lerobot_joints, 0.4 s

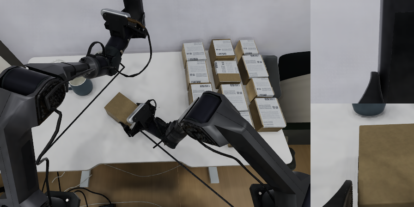R joints 50 150 -66 1 -57 -1, 337 113 68, 58 71 -40, 77 -64 0, 99. L joints -20 129 -82 0 -48 2, 584 72 343, 93 -37 7, -37 -93 -1, 62. Camera -1 3 770, 48 1 -88, -3 -100 -3
{"right_j1.pos": 49.6, "right_j2.pos": 149.8, "right_j3.pos": -66.4, "right_j4.pos": 1.4, "right_j5.pos": -56.7, "right_j6.pos": -0.6, "right_grip.pos": 100, "left_j1.pos": -20.3, "left_j2.pos": 129.2, "left_j3.pos": -81.6, "left_j4.pos": -0.3, "left_j5.pos": -47.6, "left_j6.pos": 1.9, "left_grip.pos": 62}

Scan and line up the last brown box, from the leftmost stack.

{"right_j1.pos": 49.3, "right_j2.pos": 155.4, "right_j3.pos": -75.7, "right_j4.pos": 2.2, "right_j5.pos": -52.1, "right_j6.pos": -1.0, "right_grip.pos": 100, "left_j1.pos": -20.3, "left_j2.pos": 129.2, "left_j3.pos": -81.6, "left_j4.pos": -0.3, "left_j5.pos": -47.6, "left_j6.pos": 1.9, "left_grip.pos": 45}
